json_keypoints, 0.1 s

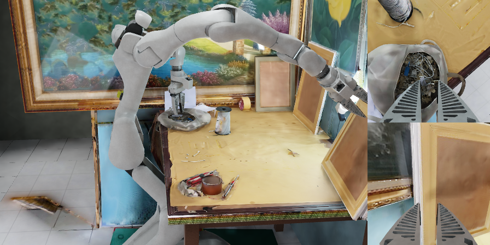R 684 -342 345, 79 0 -61, -61 12 -79, 41. L 51 443 102, 4 3 -100, -72 -69 -5, 39. Base. Camera -171 -1703 823, 11 93 -34, 99 -12 0
{"right": {"points": [588.8, -341.8, 417.8, 702.3, -345.3, 368.5, 665.4, -338.2, 320.6]}, "left": {"points": [46.7, 439.3, 222.3, 29.8, 423.0, 101.1, 72.1, 463.5, 103.9]}, "base": [0.0, 0.0, 0.000]}

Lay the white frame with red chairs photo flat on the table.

{"right": {"points": [594.4, -343.0, 417.6, 708.3, -346.6, 368.9, 670.7, -339.4, 320.0]}, "left": {"points": [46.7, 439.3, 222.3, 29.6, 422.7, 101.0, 72.4, 463.8, 103.9]}, "base": [-0.1, 0.0, 0.000]}
